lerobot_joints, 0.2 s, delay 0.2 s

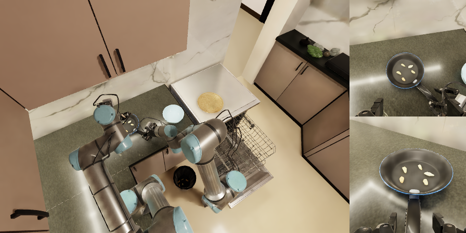R joints 107 -59 122 -198 -70 161, 471 189 788, 44 60 -67, 81 -59 0, 53. L joints -77 -55 -111 -77 82 -167, 388 287 1133, 47 5 -88, 14 -99 2, 88. Camera -149 75 1960, 52 -10 -85, -18 -98 0
{"right_j1.pos": 107.3, "right_j2.pos": -58.8, "right_j3.pos": 121.9, "right_j4.pos": -197.9, "right_j5.pos": -70.3, "right_j6.pos": 161.4, "right_grip.pos": 61, "left_j1.pos": -77.0, "left_j2.pos": -55.2, "left_j3.pos": -110.9, "left_j4.pos": -76.6, "left_j5.pos": 82.4, "left_j6.pos": -167.0, "left_grip.pos": 100}

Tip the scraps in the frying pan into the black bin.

{"right_j1.pos": 112.6, "right_j2.pos": -46.1, "right_j3.pos": 111.9, "right_j4.pos": -204.2, "right_j5.pos": -79.4, "right_j6.pos": 171.1, "right_grip.pos": 60, "left_j1.pos": -77.0, "left_j2.pos": -55.2, "left_j3.pos": -110.9, "left_j4.pos": -76.6, "left_j5.pos": 82.4, "left_j6.pos": -167.0, "left_grip.pos": 100}
